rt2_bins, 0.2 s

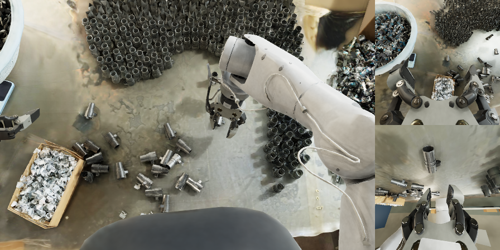R 445 -120 61, -35 16 -92, -40 -92 0, 40. L 460 351 282, 80 -21 -57, -25 -97 1, 121. Camera 181 -8 935, 31 -2 -95, -6 -100 0

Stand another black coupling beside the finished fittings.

0 143 126 128 125 119 128 171 128 128 128 128 128 128 0
